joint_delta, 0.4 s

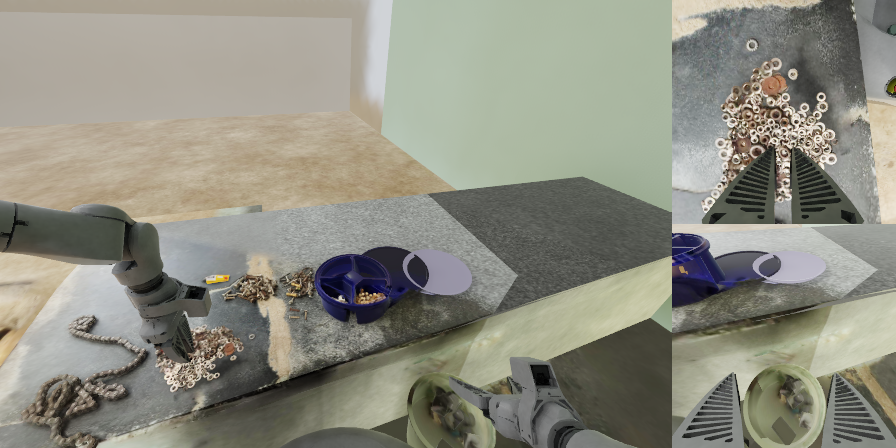R joints -99 -2 15 -151 6 -58 10, 352 -298 11, 71 1 -71, 1 -100 0, 119. L joints -71 68 155 -111 -29 34 -43, 413 385 21, 1 0 -100, -99 -13 -1, 19. Base. Camera 39 24 637, 84 0 -55, 0 -100 0

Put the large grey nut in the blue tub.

L501500499499495501502493 B500500500
